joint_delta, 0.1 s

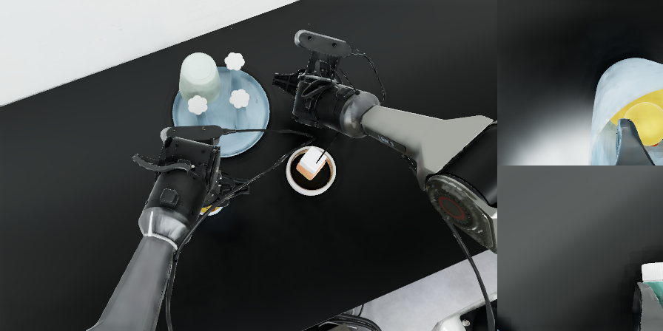R joints 17 134 -86 -47 35 93, 495 -244 31, 40 -31 -86, -64 -77 -2, 18. L joints -36 134 -103 1 62 -17, 374 20 67, 2 -1 -100, -37 -93 0, 28. Camera 226 8 765, 23 -10 -97, -41 -91 0

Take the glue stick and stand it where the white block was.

R513422525588547438496 L488402583535433471499
